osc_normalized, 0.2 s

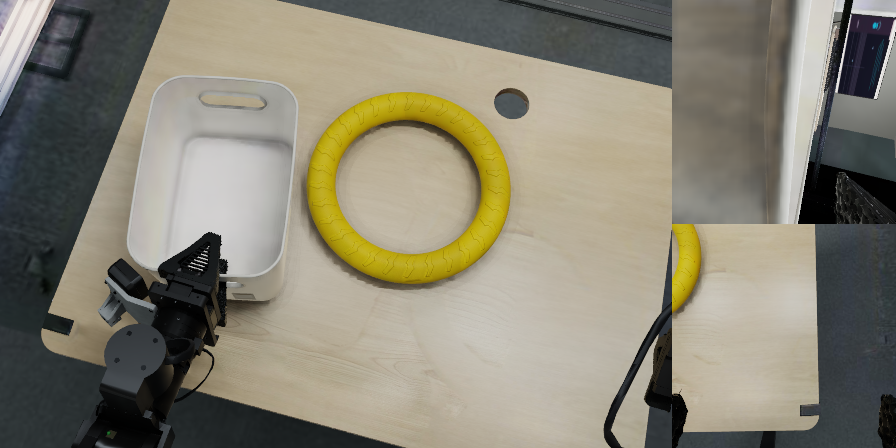R 282 -282 319, 49 -2 -87, -3 -100 0, 94. L 305 218 145, 96 -6 -26, 27 6 96, 58. Camera 119 22 963, 30 8 -95, 25 -97 0

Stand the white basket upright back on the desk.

[0.000, 0.000, 0.000, 0.000, 0.000, 0.000, -1.00, 0.002, 0.001, 0.005, 0.000, -0.002, 0.003, -0.24]
